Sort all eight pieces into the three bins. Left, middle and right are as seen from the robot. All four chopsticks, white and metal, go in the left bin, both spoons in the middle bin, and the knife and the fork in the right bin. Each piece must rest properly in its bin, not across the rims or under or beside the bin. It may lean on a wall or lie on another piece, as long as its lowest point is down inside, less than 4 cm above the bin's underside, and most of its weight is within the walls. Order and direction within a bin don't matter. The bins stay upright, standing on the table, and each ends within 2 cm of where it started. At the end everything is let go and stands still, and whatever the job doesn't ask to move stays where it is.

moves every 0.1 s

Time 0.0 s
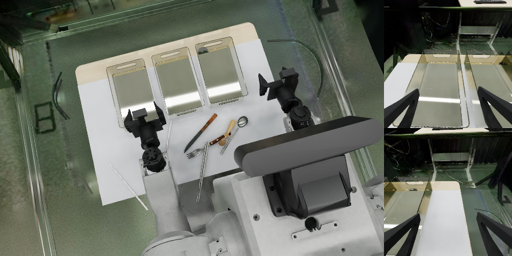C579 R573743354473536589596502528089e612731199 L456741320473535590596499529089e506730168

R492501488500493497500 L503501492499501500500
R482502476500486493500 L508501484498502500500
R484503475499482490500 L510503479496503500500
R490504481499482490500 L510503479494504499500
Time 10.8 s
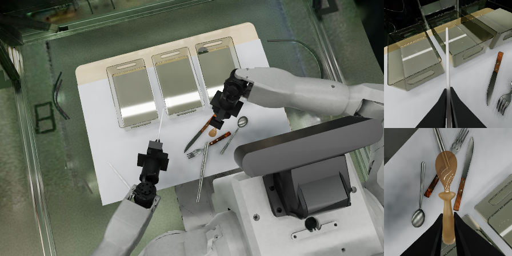C579 R526754314486595472412501547017e640707307 L470747291509553585598512482006e425683149

R485483518 L489482521505501503495e487499514
R483486514502499500490e485487522 L486484523503500504495e486501517
R481488514e482484525 L483485528502500504495
R477485523503499499490 L480482535503500505495
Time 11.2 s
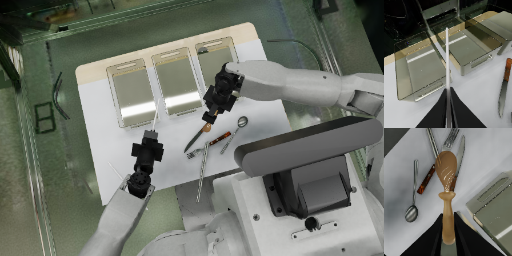C579 R520751318488596473411502546017e633704314 L465743299508552585597516481006e421685156

R480482521503499501490 L486485525504500504495
R481488515502499501490 L486488525502499504495
R480493515502499499490e480485521 L484490529499499505495
R477494519502498499490e476481525 L481490535498499506495
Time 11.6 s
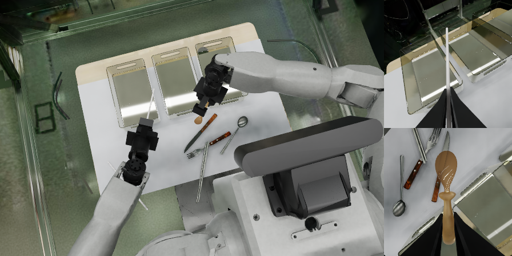C579 R513750323489596475411502545017e626701319 L460741308505554584596520481006e419690163

R481488518 L484485529501499505495
R479487521503499501490 L486489527500499504495
R489494511 L491494518499499503495
R486499511e485487514 L489497520498499504495
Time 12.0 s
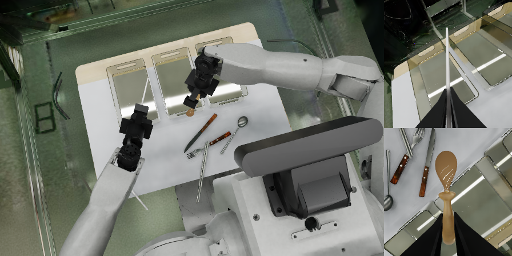C579 R506749329489597477410500544017e619698325 L454740317502557582595525481006e417694171

R490497506e490484514 L490494519499499503495
R484493517503499500490 L485491527498499505495
R486489515503499501490 L490494520499499504495
R482498514502499500490 L487501524496498505495
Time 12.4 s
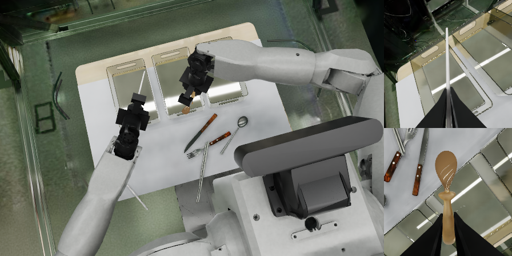C579 R501749333490597479410500543017e613694328 L451741323499561579594528480006e416697179

R480504515502499500490 L483504530493497506495
R476508519502499499490e473490510 L481507536491497507495
R479511515e475491509 L481512536493498507495e497512543
R480510516 L482520534494498506495e497510541
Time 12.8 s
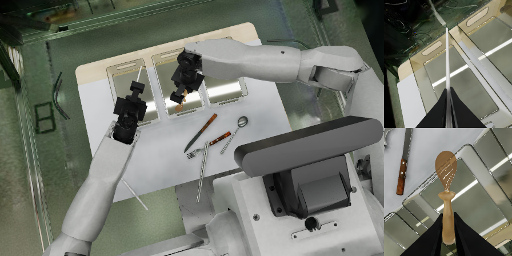C579 R495755337492598480409502542017e606693330 L447746331494569572593530479006e417702188

R481513515501499501490 L483527531495498506495e499509538
R489508508 L486516523498498505495e498504526
R493512504 L491516516500499503495
R495519502 L496522509
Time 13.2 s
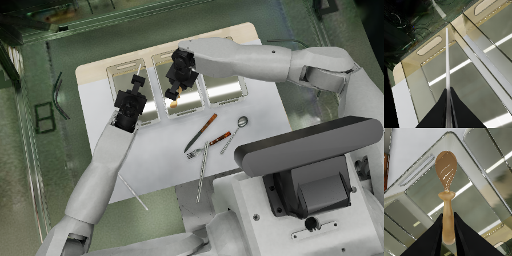C579 R490760342491598481409499541017e600694329 L444756338491573568592532477006e416704199

R497525504 L495529506
R498517500 L500522502
R498511500 L501515502
R499510501 L499512503e499499503
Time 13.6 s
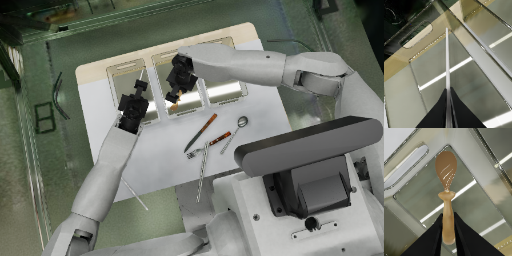C579 R489770342492598480409500541017e597698327 L444767338491574567592532477006e419707199

R499509501 L497513502e498499504
R499507501 L497509502
R500506499 L497505503
R499504500 L498503503
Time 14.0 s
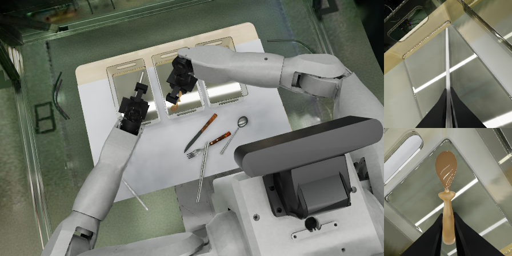C579 R489774342491598481409500541017e596699326 L443774337490574567592533478006e419707200

R499502501 L499502504
R499502502 L499502504
R499502501 L499503503
R499503501 L499503503
